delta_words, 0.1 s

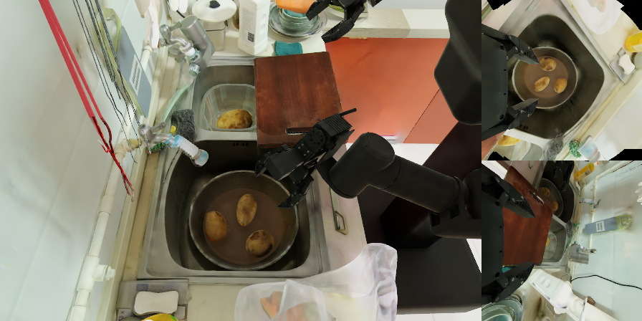R 200 578 851, -78 59 -23, -27 1 96, 108. L 71 730 404, -45 89 -6, -57 -23 79, 92. Camera 957, 0 83 56, 100 0 0

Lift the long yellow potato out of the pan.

L left 9 down 26 away 17 tipaway 4 ccw 7 tipright 5 close 2
